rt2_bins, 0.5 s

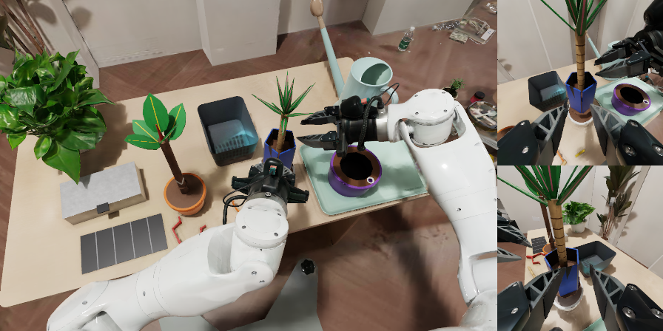R 491 -219 231, 37 82 -43, 91 -41 0, 39. L 408 -119 233, 77 -35 -54, -41 -91 0, 34. Camera 104 0 817, 48 -10 -87, -20 -98 0

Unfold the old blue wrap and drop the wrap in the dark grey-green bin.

0 142 161 129 129 127 137 195 139 122 129 128 129 134 184
